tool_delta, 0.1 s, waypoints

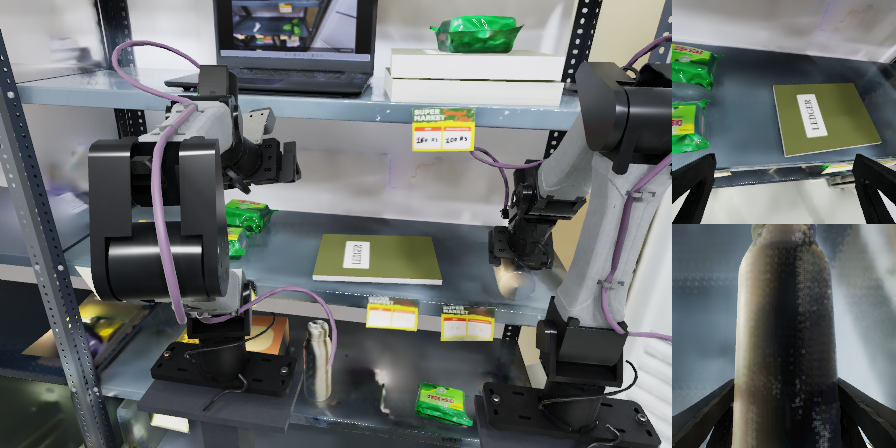R 358 435 767, 12 81 57, 98 -2 -19, 59. L -108 252 740, 33 55 76, 94 -21 -26, 90. Camera 498, 1 42 91, 100 -2 0

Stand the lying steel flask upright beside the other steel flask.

R525484464504522493459 L484526519485504495500
